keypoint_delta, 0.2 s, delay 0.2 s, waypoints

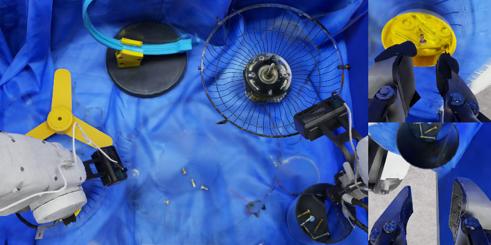R 249 768 113, 0 100 0, 89 -1 46, 35. L -228 971 113, -13 99 -1, 44 5 -90, 16. Camera 1022, 0 96 27, 100 0 0

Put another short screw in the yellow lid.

R500500501496501498504501502 L577508512506500496521502510
